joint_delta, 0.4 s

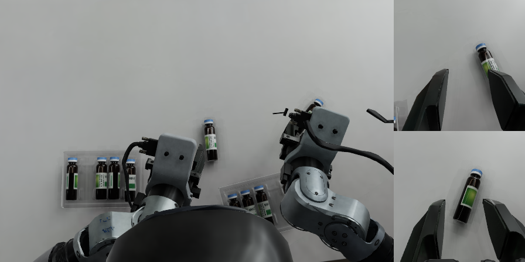R joints -5 -35 26 -40 68 21 -71, 233 -173 43, 71 -25 -66, -40 -91 -8, 35. L joints -19 34 -45 -45 -66 43 65, 214 20 51, 71 -29 -64, -34 -94 4, 38. Camera 118 11 723, 18 -1 -98, -8 -100 0

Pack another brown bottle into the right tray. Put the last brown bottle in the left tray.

R465523498530499504464501 L456468466538490505522501
